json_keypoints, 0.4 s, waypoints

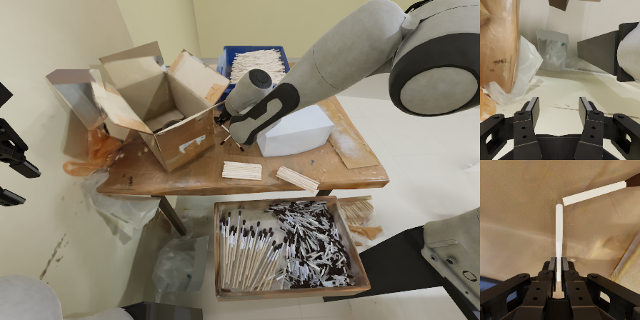R 640 76 25, 50 30 -81, -43 90 7, 6. L 246 471 287, 0 0 -100, -100 6 0, 46. Camera -5 150 561, 61 -15 -78, -23 -97 0
{"right": {"points": [580.0, 39.7, 122.9, 645.4, 64.8, 24.6, 634.4, 87.8, 26.4]}, "left": {"points": [245.9, 471.0, 407.1, 212.9, 472.6, 287.1, 278.5, 468.7, 287.0]}}

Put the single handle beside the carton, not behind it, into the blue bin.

{"right": {"points": [551.9, 3.2, 187.4, 620.2, 32.4, 92.7, 612.7, 50.9, 95.1]}, "left": {"points": [245.9, 471.0, 406.8, 212.9, 472.8, 286.8, 278.6, 468.9, 286.8]}}
